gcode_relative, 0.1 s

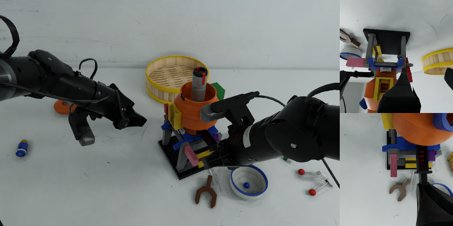R 323 -96 118, 46 20 -87, 42 -91 1, 10. L 433 97 133, 35 -61 -71, 86 51 -1, 63. Camera 14 19 515, 74 -1 -67, 0 -100 1

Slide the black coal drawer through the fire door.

T1 G91 G1 X1.6 Y0.8 Z0.3 A0.0 B0.0 C0.0 S0.0
T2 G91 G1 X0.0 Y0.0 Z0.0 A0.0 B0.0 C0.0 S62.7
